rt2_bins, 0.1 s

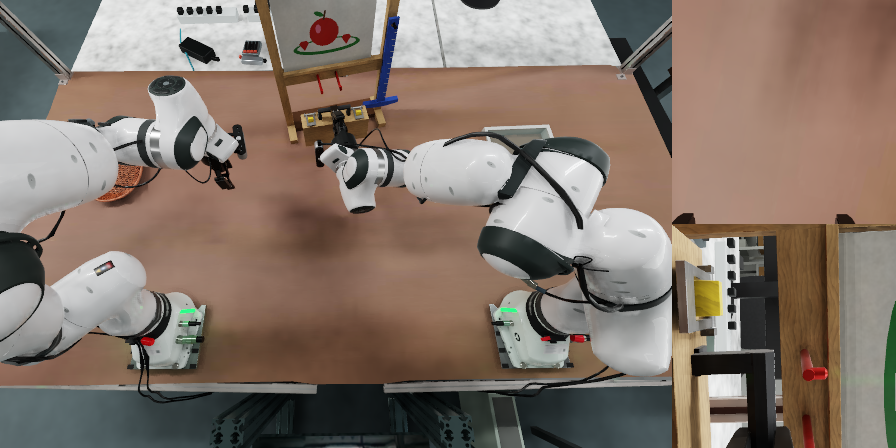R 600 31 205, 98 22 -2, 2 0 100, 14. L 399 354 154, 0 0 -100, -97 -23 0, 71. Camera -58 18 928, 36 1 -93, 0 -100 -1

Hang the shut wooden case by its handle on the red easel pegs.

0 128 128 128 128 128 128 255 128 128 128 128 128 128 54
